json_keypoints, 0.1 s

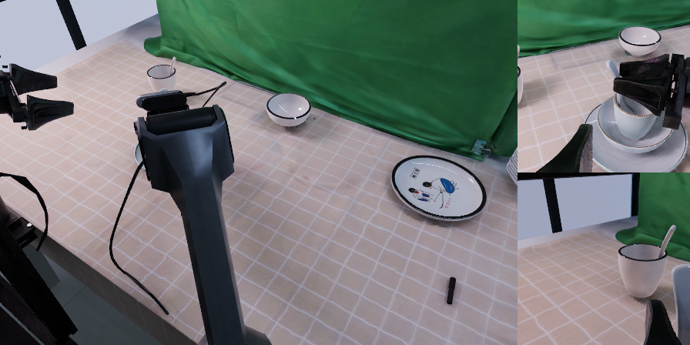R 366 167 129, 62 79 -2, 79 -62 -1, 33. L 180 229 228, 89 -34 -30, -36 -93 0, 95. Camera -111 -401 604, 60 41 -69, 57 -82 0
{"right": {"points": [291.9, 72.5, 131.1, 345.3, 183.1, 129.3, 386.7, 150.6, 129.0]}, "left": {"points": [73.4, 269.7, 263.6, 159.6, 174.9, 227.3, 201.0, 282.8, 227.8]}}

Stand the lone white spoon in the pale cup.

{"right": {"points": [277.2, 53.9, 145.5, 330.3, 164.8, 143.5, 372.5, 131.6, 143.1]}, "left": {"points": [73.5, 270.0, 263.5, 159.7, 175.1, 227.2, 201.2, 283.1, 227.7]}}
